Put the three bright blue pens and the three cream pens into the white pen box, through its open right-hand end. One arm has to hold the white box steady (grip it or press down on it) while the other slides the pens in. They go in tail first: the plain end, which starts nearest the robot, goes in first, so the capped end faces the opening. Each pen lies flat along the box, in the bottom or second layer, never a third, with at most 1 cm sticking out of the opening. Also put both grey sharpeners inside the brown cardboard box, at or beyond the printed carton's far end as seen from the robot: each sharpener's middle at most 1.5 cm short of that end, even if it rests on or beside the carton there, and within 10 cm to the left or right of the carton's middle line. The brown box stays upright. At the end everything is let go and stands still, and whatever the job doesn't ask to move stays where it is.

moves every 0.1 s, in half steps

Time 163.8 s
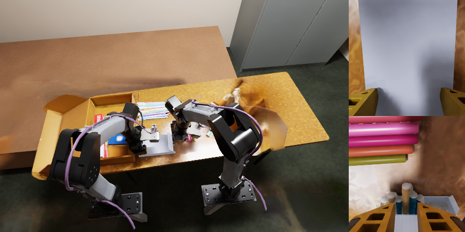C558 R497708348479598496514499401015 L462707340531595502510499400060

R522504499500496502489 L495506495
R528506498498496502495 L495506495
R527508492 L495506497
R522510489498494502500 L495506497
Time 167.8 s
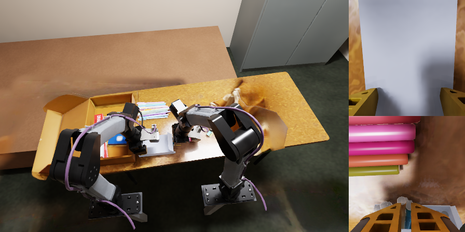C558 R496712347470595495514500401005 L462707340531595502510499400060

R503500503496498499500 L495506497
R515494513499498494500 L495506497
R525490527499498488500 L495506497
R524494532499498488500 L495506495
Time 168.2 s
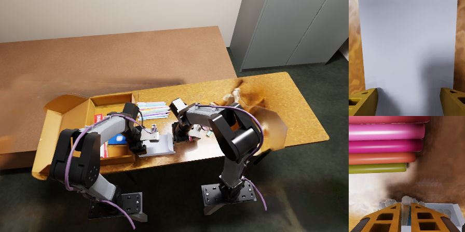C558 R496711349470595496515500401005 L462707340531595502510499400060

R522504532497500488500 L495506497
R520516516497500488500 L495506495
R518522506495500489500 L495506497
R515516503498500490500 L495506497
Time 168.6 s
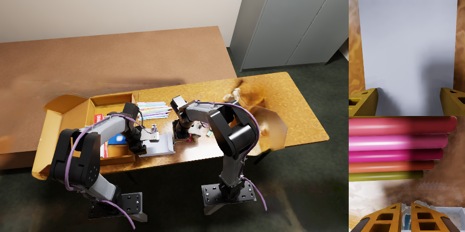C558 R497712351471595494515499401005 L462707340531595502510499400060

R513512505500500492500 L495506497
R505508505501500494500 L495506497
R495506505500502498500 L495506497
R489508505 L495506495
R487506505500504500500 L495506495
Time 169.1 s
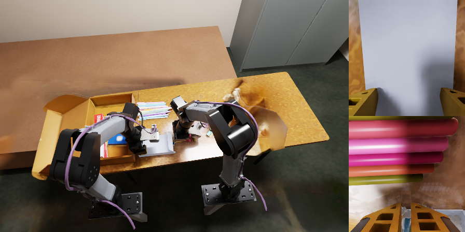C558 R497713351471596494514498401005 L462707340531595502510499400060

R483504506500504502500 L495506497
R480502504501504504500 L495506497
R478502503499504504500 L495506495
R478504503499506504500 L495506497
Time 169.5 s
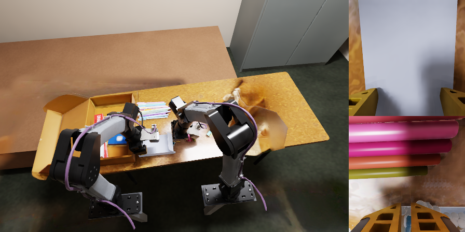C558 R495713352469595495513499401005 L462707340531595502510499400060

R482504502 L495506497
R488504503 L495506497
R490504502 L495506495
R490504502 L495506497
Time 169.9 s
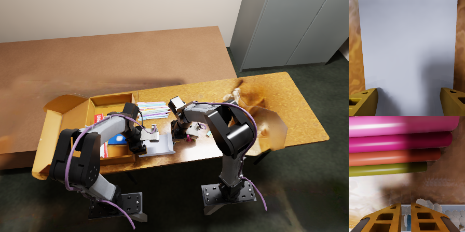C558 R494713352469595495512499401005 L462707340531595502510499400060

R490504502 L495506497
R490504502 L495506497
R490504502 L495506497
R490502502 L495506497
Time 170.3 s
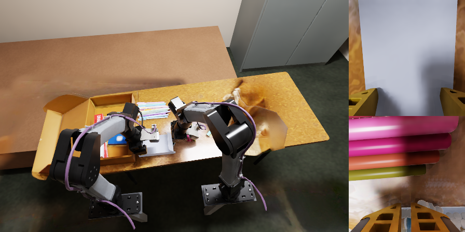C558 R494714351469595495510498401005 L462707340531595502510499400060

R490498502 L495506497
R492498502 L495506497
R492498502 L495506497
R492498502 L495506495
R492498502 L495506497
R492498502 L495506497
R492498502 L495506497
R492498502 L495506497
R492498502 L495506497
R507494503502496500500 L495506497
R524488505501496496500 L495506497
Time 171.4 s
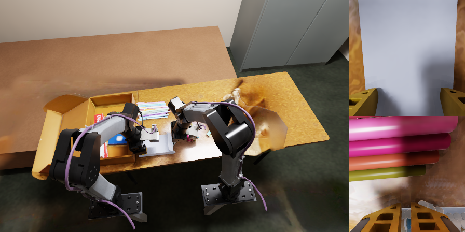C558 R494714351470595494510497401005 L462707340531595502510499400060

R537482500503492487494 L495506497
R547476500505488478494 L495506495
R552480486506484472500 L495506497
R555484473505484468500 L495506497
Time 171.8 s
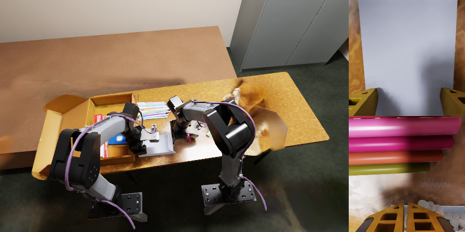C558 R495713351474596494516499401000 L462707340531595502510499400060

R553488473504488472500 L495506497
R551486482503494479500 L495506495
R548492487502498483500 L495506497
R547500489502500483500 L495506497
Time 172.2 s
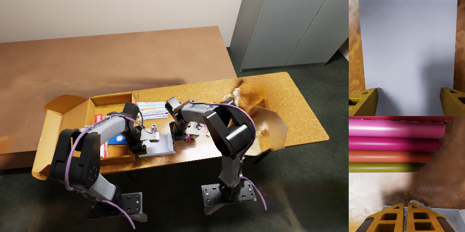C558 R495713350478597494520499402000 L462707340531595502510499400060

R545506490501500485500 L495506497
R542512488501500485500 L495506495
R542510488501500485500 L495506497
R542510488501500485500 L495506497
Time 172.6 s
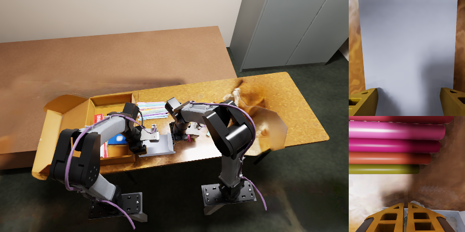C558 R496713350478598495520499402000 L462707340531595502510499400060

R534508488501500485500 L495506497
R528508487501502485500 L495506497
R522508487501502485500 L495506497
R517508486499502488500 L495506497
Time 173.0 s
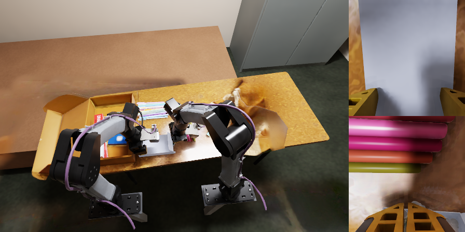C558 R495713350481598497521501402000 L462707340531595502510499400060

R517506486497502488500 L495506497
R511506485496502493500 L495506497
R506506482495502495500 L495506497
R504506483495500495500 L495506497
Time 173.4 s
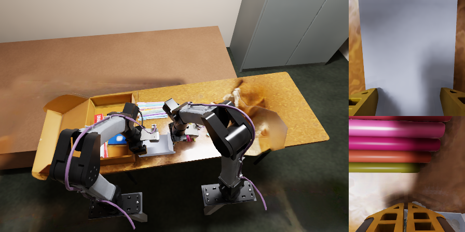C558 R495713350482598498519501402000 L462707340531595502510499400060

R498506482493500497500 L495506497
R493506479494500501500 L495506497
R493506479493500504500 L495506497
R493506479493498504500 L495506497
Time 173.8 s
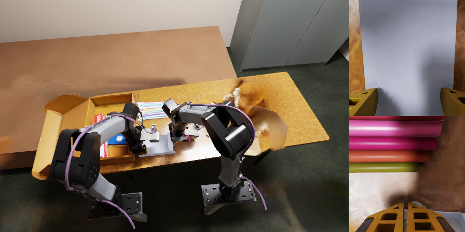C558 R495713350483599498518501402000 L462707340531595502510499400060

R493506477493496504500 L495506497
R495506477492496502500 L495506497
R495506477492496502500 L495506497
R495506477492496502500 L495506497
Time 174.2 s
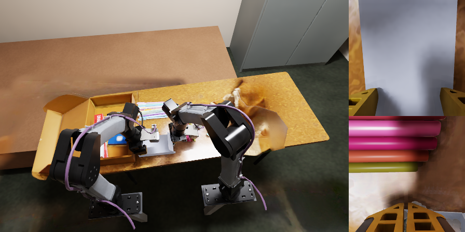C558 R495713350484599499517501401000 L462707340531595502510499400060

R495506479493496504500 L495506497
R495506479493494504500 L495506495
R493506479493494504500 L495506497
R495506477493494504500 L495506497
R495506477493494504500 L495506497
R495506477493494504500 L495506497
R495506477493494504500 L495506497
R495506477493494504500 L495506497
R495506477493494504500 L495506497
R495506477493496504500 L495506497
R495506477493496504500 L495506497
R495506477493494504500 L495506497
R499504486493496504500 L495506497
R502502498493498504500 L495506495
R509496502491500506500 L495506497
R514492507492502510500 L495506497
R524482505492504520500 L495506497
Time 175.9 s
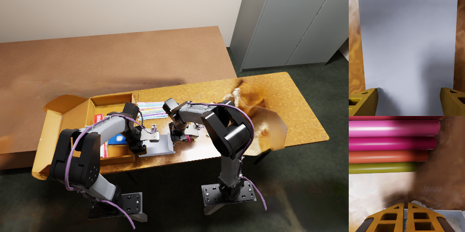C558 R495713350481598496516499401000 L462707340531595502510499400060

R534472505494506528500 L495506497
R537470500494506538500 L495506497
R541466491495504542500 L495506497
R536466486496502546500 L495506497
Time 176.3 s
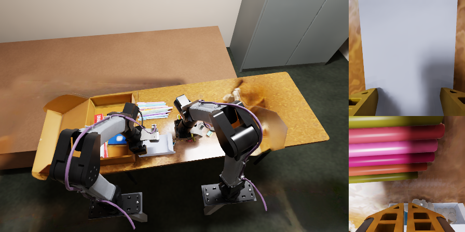C558 R499710351463593493512497401000 L462707340531595502510499400060

R529468483497502550500 L495506497
R527468484497502552500 L495506497
R525466484497502552500 L495506497
R519466485500502547500 L495506497
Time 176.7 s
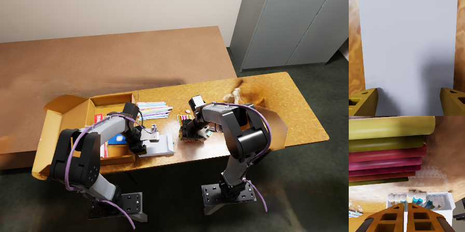C558 R502708350442581491509496401000 L462707340531595502510499400060

R517468486502500543500 L495506497
R513474485503500530500 L495506497
R512478489504500520500 L495506495
R512484489505500511500 L495506497
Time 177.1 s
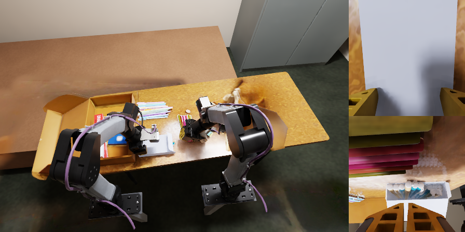C558 R502706349431572491510497401000 L462707340531595502510499400060

R514488489503500505500 L495506497
R516490488 L495506497
R518492490 L495506497
R516492490 L495506497
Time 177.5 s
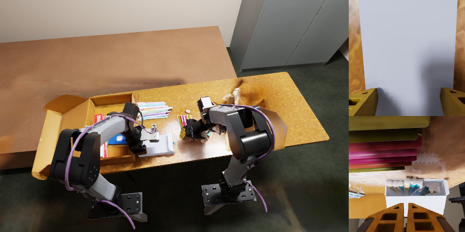C558 R503704349430571492510499401000 L462707340531595502510499400060

R510496491 L495506495
R506500490 L495506497
R502502491 L495506495
R503502493 L495506497
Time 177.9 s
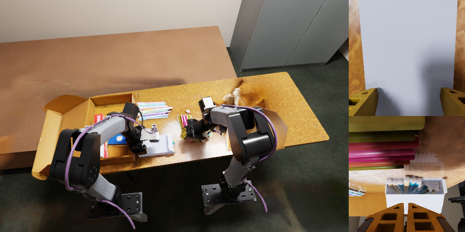C558 R503704349430571493510500401000 L462707340531595502510499400060

R503502495 L495506497
R502502498 L495506497
L495506497
L495506497
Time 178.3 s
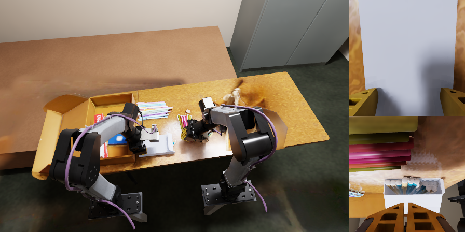C558 R504704348430571492510499401000 L462707340531595502510499400060

L495506497
R498506500500500492514 L495506497
R496508501502498483514 L495506497
R492514502503496469511 L495506497
R491518504507496457500 L495506497
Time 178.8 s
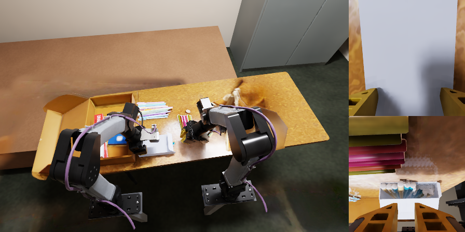C558 R503706346435575490513497401013 L462707340531595502510499400060

R491518514509498451500 L495506497
R495518522513500448500 L495506497
R499520525512502444500 L495506497
R501522522511502442500 L495506497
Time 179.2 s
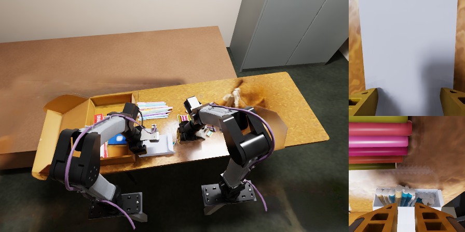C558 R499707346452587491518499402013 L462707340531595502510499400060

R507526521508502445500 L495506497
R510530518506504447500 L495506497
R514530515505506460500 L495506497
R512530516505506470500 L495506497
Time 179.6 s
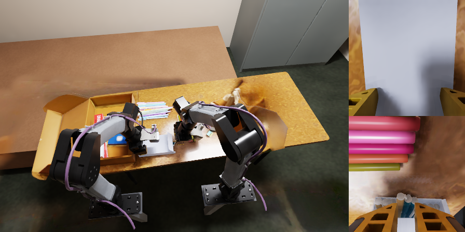C558 R498709347469595491519498402013 L462707340531595502510499400060

R512526516506506480500 L495506497
R508520517505504485500 L495506497
R504514516506504488500 L495506497
R502516516506504488500 L495506497
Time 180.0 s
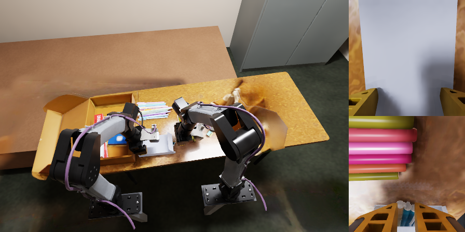C558 R499711347472596492518497402013 L462707340531595502510499400060

R502518516506504488500 L495506495
R499522515506502490500 L495506497
R499524515506502490500 L495506497
R500522516506502490500 L495506497
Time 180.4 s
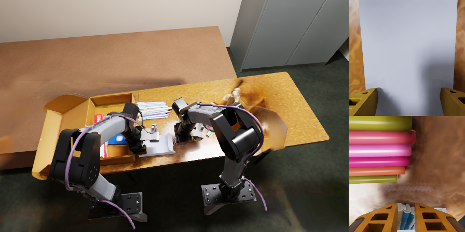C558 R499712347472596491518496402013 L462707340531595502510499400060

R500520516506502492500 L495506497
R500518516506502492500 L495506497
R500516516508502492500 L495506497
R500516516506502492500 L495506495
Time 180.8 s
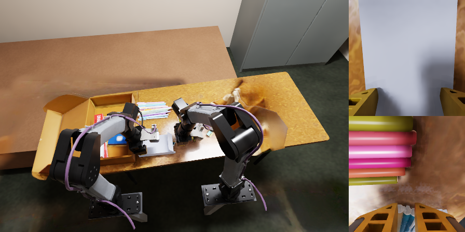C558 R499712347473596491518496402013 L462707340531595502510499400060

R500516516506502492500 L495506497
R501512514506502492500 L495506497
R499506513505502495500 L495506497
R498500511 L495506497
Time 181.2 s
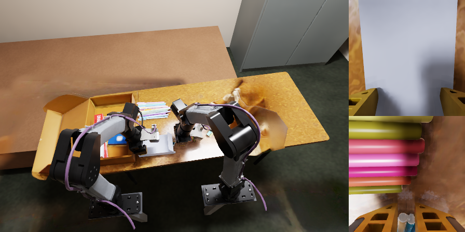C558 R500714348476597493517497402013 L462707340531595502510499400060

R497498507 L495506497
R497498507 L495506497
R497498505 L495506497
R497498503 L495506497
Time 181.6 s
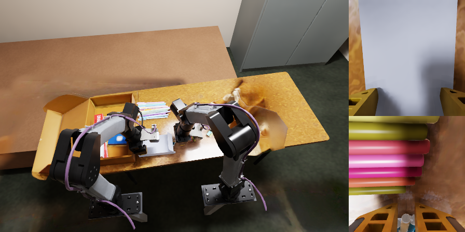C558 R500714349477597494517498401013 L462707340531595502510499400060

L495506497
L495506497
L495506497
R496498499 L495506497
R491498498 L495506497
R487498497 L495506497
R487498495 L495506497
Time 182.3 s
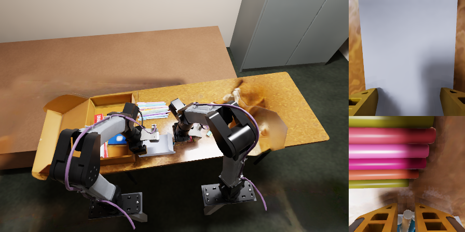C558 R498714349476597494517498402013 L462707340531595502510499400060

R488500494 L495506497
R489500496 L495506497
R493500497 L495506497
L495506497
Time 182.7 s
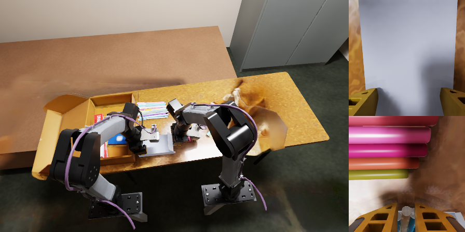C558 R496714348476597494517498402013 L462707340531595502510499400060

L495506497
L495506497
R502500498500500500495 L495506497
R502500500500500500495 L495506497
